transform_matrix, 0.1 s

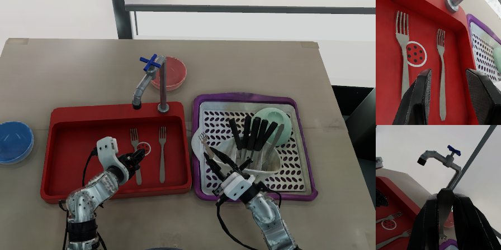R 334 -93 242, 71 68 19, 52 -68 51, 14. L 410 85 97, 78 -41 -47, -2 -77 64, 34. Camera 12 2 885, 52 -6 -85, -3 -100 6
right matrix: -0.481 0.517 0.708 0.334 0.265 -0.684 0.679 -0.093 0.836 0.515 0.192 0.242; gripper: 0.014
left matrix: 0.626 -0.019 0.780 0.410 0.490 -0.768 -0.412 0.085 0.607 0.640 -0.471 0.097; gripper: 0.034

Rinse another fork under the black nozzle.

right matrix: -0.321 0.545 0.774 0.336 0.188 -0.765 0.616 -0.122 0.928 0.343 0.143 0.258; gripper: 0.000
left matrix: 0.642 0.037 0.765 0.418 0.402 -0.867 -0.296 0.091 0.652 0.498 -0.572 0.085; gripper: 0.024
